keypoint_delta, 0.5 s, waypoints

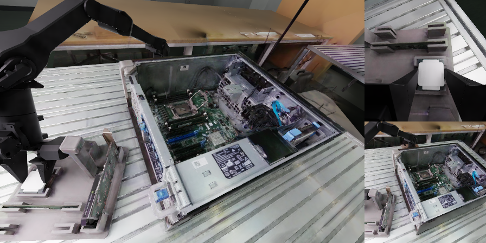R -275 365 113, 9 83 -56, -100 9 -2, 41. Camera 398, 11 75 65, 99 -14 0

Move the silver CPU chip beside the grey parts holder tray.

R498494502495500498504499498
